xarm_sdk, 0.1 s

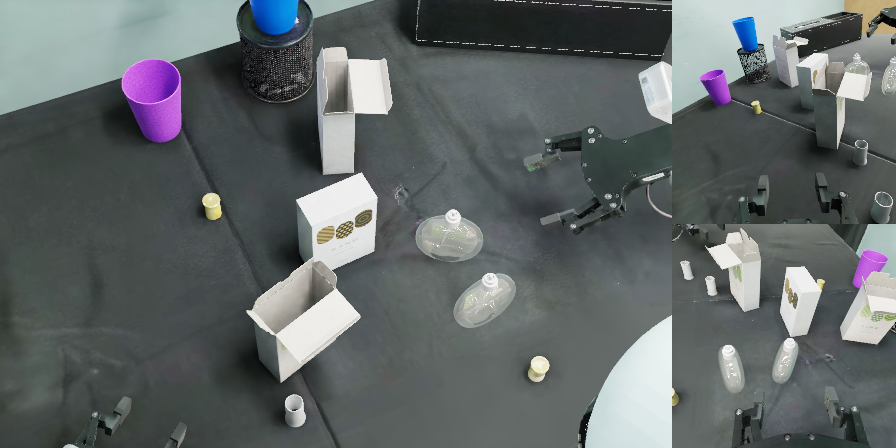R 471 -196 100, 24 86 -44, 97 -20 14, 57. L 380 240 85, 71 -64 -28, -69 -71 -13, 46. Camera 6 207 961, 50 -19 -85, -36 -93 0
right.set_servo_cartesian([471.3, -196.1, 100.0, 162.4, -62.3, 93.8])
right.set_gripper_position(693)
left.set_servo_cartesian([380.1, 240.3, 85.4, -155.0, -72.1, -68.2])
left.set_gripper_position(561)

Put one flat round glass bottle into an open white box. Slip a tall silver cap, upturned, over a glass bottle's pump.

right.set_servo_cartesian([449.1, -196.4, 101.7, 172.4, -60.3, 97.4])
right.set_gripper_position(678)
left.set_servo_cartesian([324.5, 238.3, 73.0, -169.2, -71.1, -61.2])
left.set_gripper_position(552)
